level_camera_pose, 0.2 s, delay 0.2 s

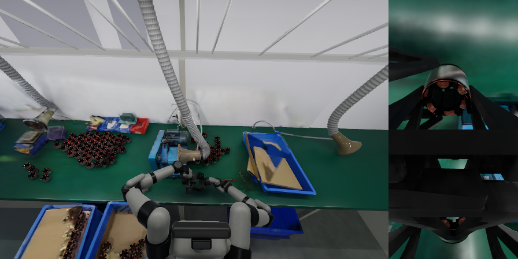R 7 1070 491, -96 28 -3, -3 1 100, 71. L -11 1064 490, 1 100 -1, -100 1 -3, 49. Camera 1144, 2 72 70, 100 -2 0
R502767373404528497497501600071 L497766372501600499400501497049

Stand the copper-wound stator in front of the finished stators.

R499767373404529497497500600072 L497766372501600499400501497006
